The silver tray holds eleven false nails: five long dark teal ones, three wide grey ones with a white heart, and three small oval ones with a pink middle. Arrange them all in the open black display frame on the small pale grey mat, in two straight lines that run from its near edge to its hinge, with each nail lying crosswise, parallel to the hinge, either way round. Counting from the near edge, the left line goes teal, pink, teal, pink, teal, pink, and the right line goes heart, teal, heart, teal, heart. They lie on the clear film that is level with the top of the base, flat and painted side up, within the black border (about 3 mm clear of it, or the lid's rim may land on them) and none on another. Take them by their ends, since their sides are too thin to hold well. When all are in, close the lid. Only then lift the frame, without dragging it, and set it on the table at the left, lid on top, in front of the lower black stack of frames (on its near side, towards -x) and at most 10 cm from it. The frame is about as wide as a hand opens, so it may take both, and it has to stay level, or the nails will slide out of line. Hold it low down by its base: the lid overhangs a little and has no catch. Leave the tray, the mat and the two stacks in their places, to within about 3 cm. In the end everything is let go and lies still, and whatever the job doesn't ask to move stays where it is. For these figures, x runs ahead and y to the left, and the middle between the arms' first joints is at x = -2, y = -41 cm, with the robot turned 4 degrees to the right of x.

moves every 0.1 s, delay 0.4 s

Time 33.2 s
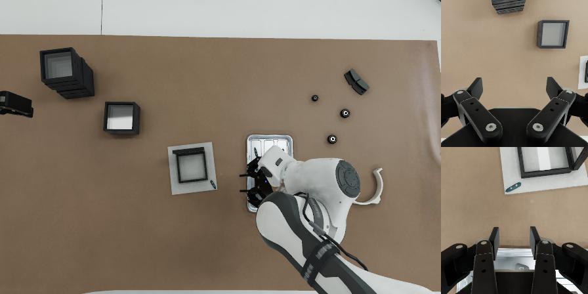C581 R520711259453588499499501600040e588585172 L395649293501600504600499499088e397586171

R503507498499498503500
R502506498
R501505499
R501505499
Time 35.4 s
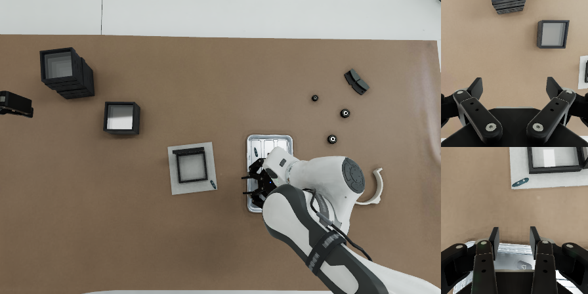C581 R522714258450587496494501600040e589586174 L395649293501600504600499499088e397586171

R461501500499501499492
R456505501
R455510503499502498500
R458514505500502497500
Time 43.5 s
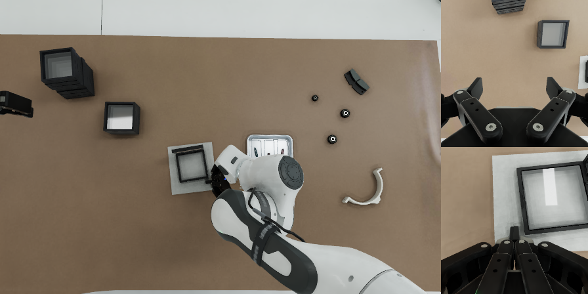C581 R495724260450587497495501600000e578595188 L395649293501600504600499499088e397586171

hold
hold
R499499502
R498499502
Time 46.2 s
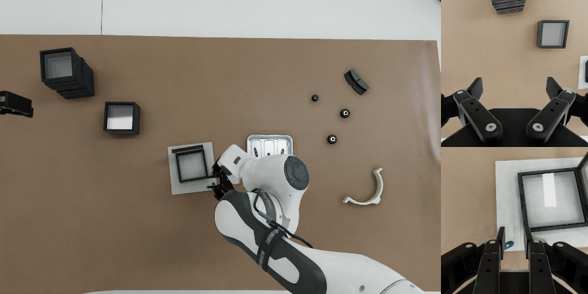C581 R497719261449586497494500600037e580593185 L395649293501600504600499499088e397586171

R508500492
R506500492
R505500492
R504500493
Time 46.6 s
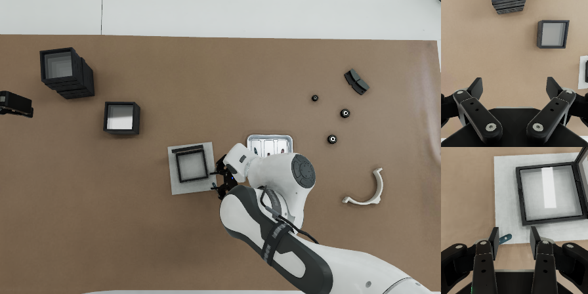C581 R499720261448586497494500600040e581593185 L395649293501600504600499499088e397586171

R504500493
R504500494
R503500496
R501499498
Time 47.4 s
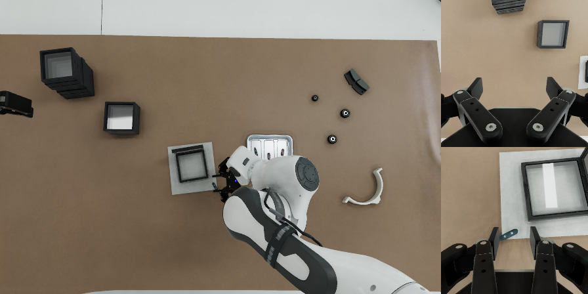C581 R501720259448586496494501600040e582592184 L395649293501600504600499499088e397586171

hold
R499501500500499500500
R499501500500497500500
R498502499500493497500
R498502499501489495500
R497503500502483492500
R496503501502480490500
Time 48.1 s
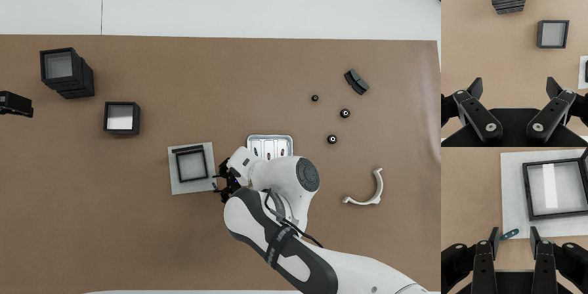C581 R500719258448585496493501600040e582591184 L395649293501600504600499499088e397586171

R495504502503479489500
R493506504503479489500
R492509505503482489500
R492511506503484490500
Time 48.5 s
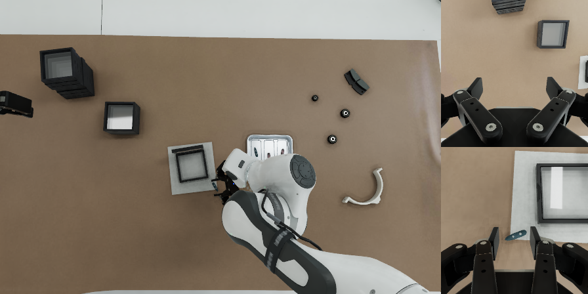C581 R500719255454588489478500597040e582592184 L395649293501600504600499499088e397586171

R493513508503489492500
R494513509502492493500
R496512510502496495500
R497511511501498496500
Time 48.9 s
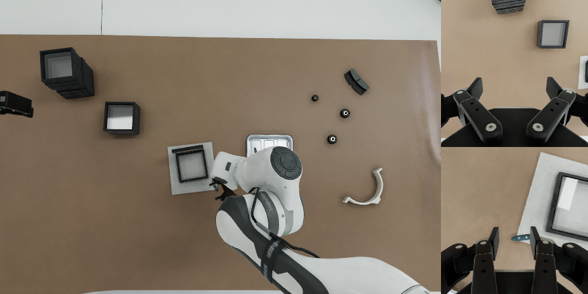C581 R500718253464592483457500590040e581592184 L395649293501600504600499499088e397586171

R497510512501499496500
R497510512501499496500
R497510511501499497500
R496509509
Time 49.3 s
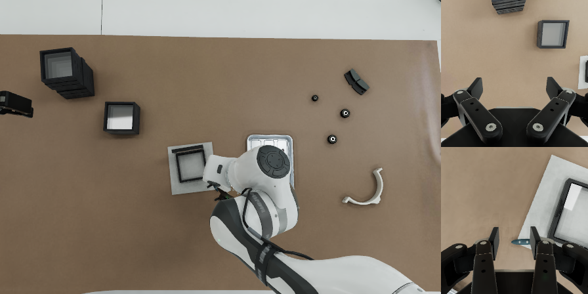C581 R499719252468593482452500588040e580593185 L395649293501600504600499499088e397586171

R496507506
R498504504
hold
R501498500
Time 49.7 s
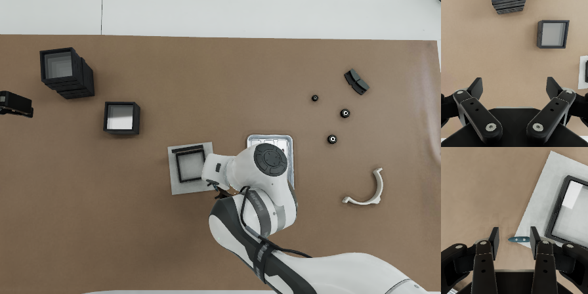C581 R499720254470594483451500587040e579594186 L395649293501600504600499499088e397586171

R502497499
R502497498
R502497498
R502497498
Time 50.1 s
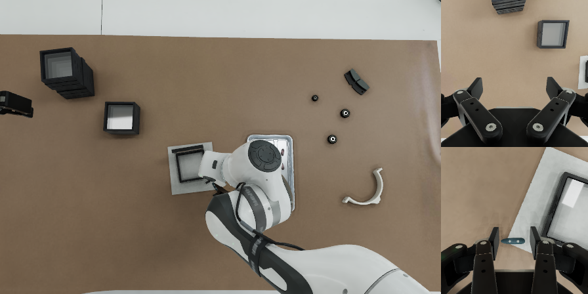C581 R498722256471594483451501587040e577595188 L395649293501600504600499499088e397586171

R502497498
R502497498
R502497498
R502497498
R502498497
R502499497
R502500497
R502501497
R502501498
hold
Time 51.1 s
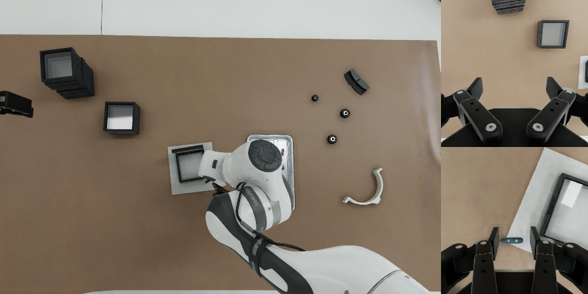C581 R498721256470594483451500587040e578595187 L395649293501600504600499499088e397586171

hold
hold
hold
R499503501
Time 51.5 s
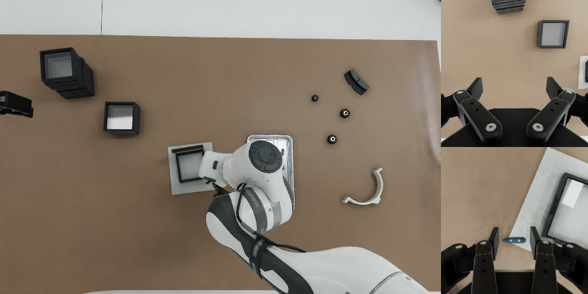C581 R498721255471594483451501587040e578595187 L395649293501600504600499499088e397586171

R499506500
R499507501
R499508501
R498508502
R497508503
R497507504
R496507505
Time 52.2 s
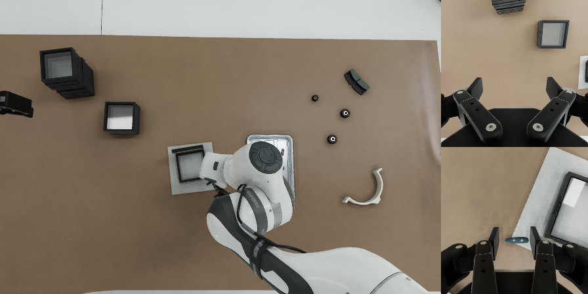C581 R499722254471594482451501587040e578595187 L395649293501600504600499499088e397586171

R496507505
R496506505
R496506504
R496506503
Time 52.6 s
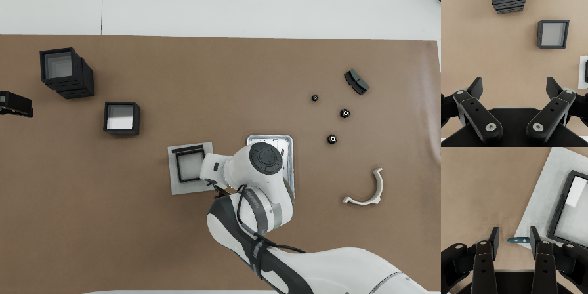C581 R499722254471594482451502587040e578595187 L395649293501600504600499499088e397586171

R496505502
R496503502
R497501502
R497499502
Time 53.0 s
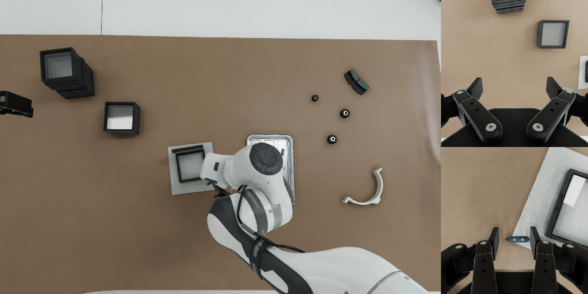C581 R499723255471594483451501587040e578595187 L395649293501600504600499499088e397586171

R497498502
R498498502
R499499502
hold
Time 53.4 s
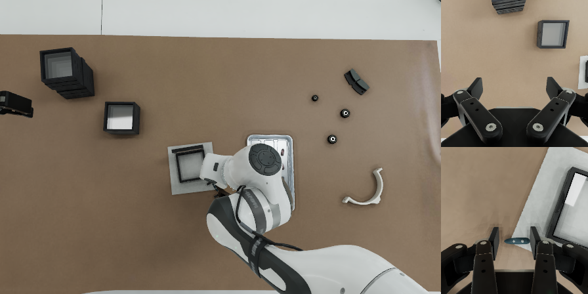C581 R499724255471594483451501587040e577596188 L395649293501600504600499499088e397586171

hold
hold
hold
hold
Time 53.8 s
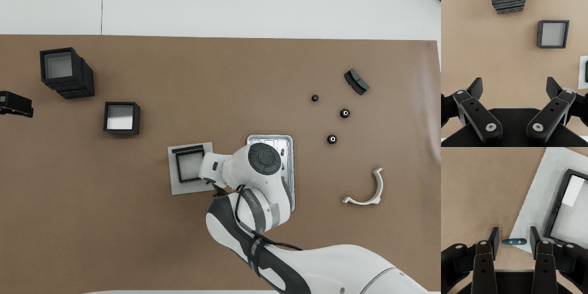C581 R498724256471594484451500587040e577596188 L395649293501600504600499499088e397586171

R500499498
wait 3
R501499499
R502498500
R502499500
hold
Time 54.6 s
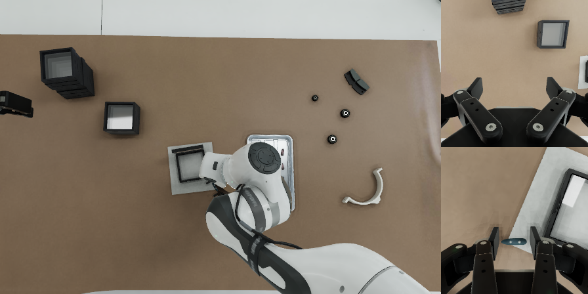C581 R498724255471594483451500587040e577596189 L395649293501600504600499499088e397586171

hold
hold
hold
hold
hold
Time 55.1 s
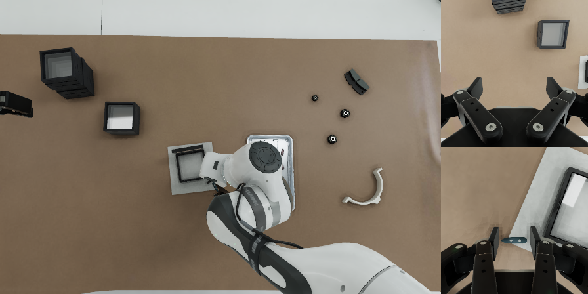C581 R499724256471594483451501587040e577596189 L395649293501600504600499499088e397586171

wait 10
R501499499500500499460
R501499499500500499460
R501499499500500500461
R501500499500500499472
R501500499500500500472
R501500499500500500472
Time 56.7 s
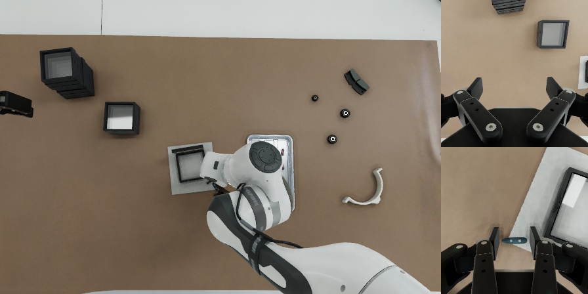C581 R499724255471594483451501587028e577596189 L395649293501600504600499499088e397586171

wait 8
R499498500
R498496500
R498489500500501500490
R497483500500502500490
R497480500500504500490
R496479501500506499490
R495482501499510499490
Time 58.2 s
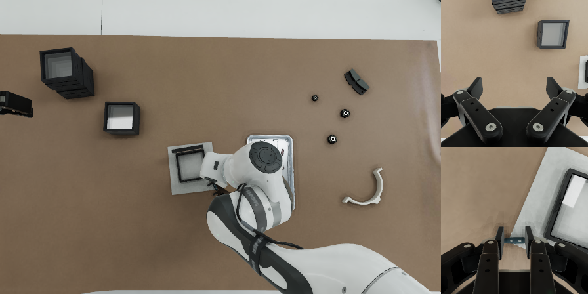C581 R499723255471594483451500587028e578595188 L395649293501600504600499499088e397586171

R495486501499512499490
R494490501499514498490
R493494501500516498490
R491497503501519497490
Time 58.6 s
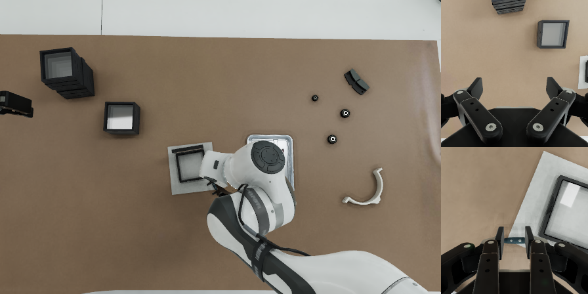C581 R498717256470594484453500589028e579593185 L395649293501600504600499499088e397586171

R491499505502521496490
R491501507503523494490
R492502509503525492490
R492503510503526491490
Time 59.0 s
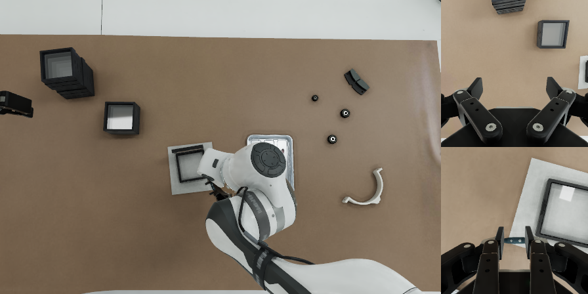C581 R496714256469594487466502594028e579592183 L395649293501600504600499499088e397586171

R491503511503526491490
R490502512503526491490
R489502514502526491490
R487501516502526493490
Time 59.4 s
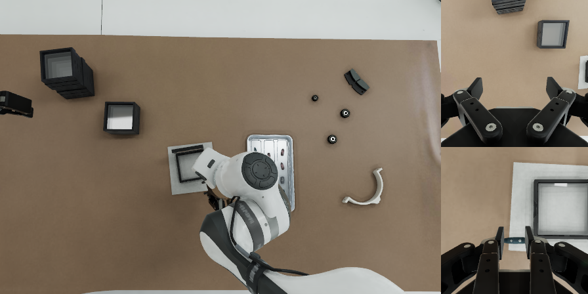C581 R493714256472596494489503599028e577592181 L395649293501600504600499499088e397586171

R486502518501526494490
R486504518501525495490
R486507519501525495490
R485508519501525497490
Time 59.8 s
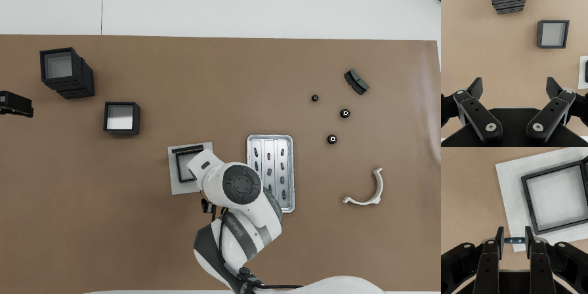C581 R491713256479598501516503599028e575592180 L395649293501600504600499499088e397586171

R484509519502526499490
R484509519504526501490
R483509519505526502490
R483509519507525504490
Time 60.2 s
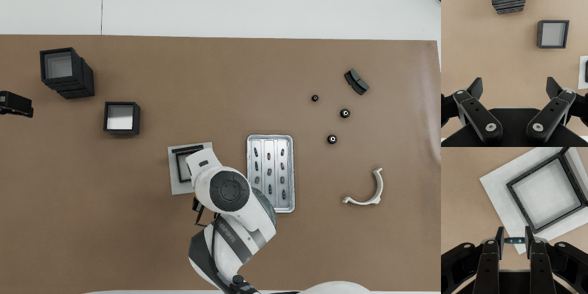C581 R489712258482598505541503591028e573592179 L395649293501600504600499499088e397586171

R484509517509525505490
R486509515510525505490
R487509512511525505490
R487508511511525505490
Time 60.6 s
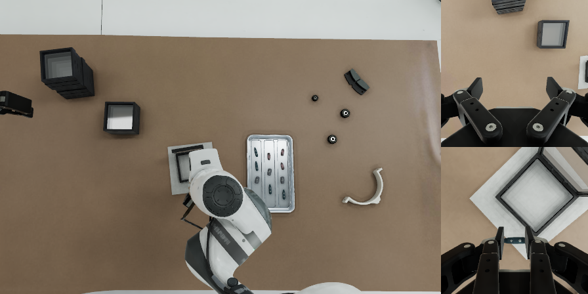C581 R486712260481598511563504577028e571593178 L395649293501600504600499499088e397586171

R486507510511525505490
R486507510510524504490
R486507510510522504490
R486507510509519503490
